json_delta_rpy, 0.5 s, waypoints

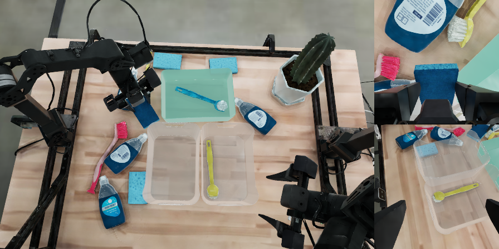R -183 -159 303, 17 66 -73, 97 -24 1, 79. L 106 190 79, -31 -26 -92, 57 -82 4, 52. Camera -221 19 939, 30 1 -95, 5 -100 0

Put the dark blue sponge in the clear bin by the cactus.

{"right": {"position": {"x": 0.0, "y": -0.1, "z": 0.0}, "rotation": {"roll": 0.0, "pitch": 0.0, "yaw": 0.1}}, "left": {"position": {"x": -27.7, "y": -38.4, "z": 66.2}, "rotation": {"roll": -2.2, "pitch": 4.5, "yaw": 11.7}, "grip": 0.14}}
